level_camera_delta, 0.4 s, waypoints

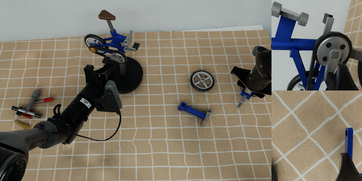R 354 728 405, 15 97 19, 80 0 -60, 30. L -71 652 422, 46 19 87, 24 91 -33, 26. Camera 776, 0 88 48, 100 0 0

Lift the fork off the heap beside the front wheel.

R507528501501497498470 L607526440426497466499
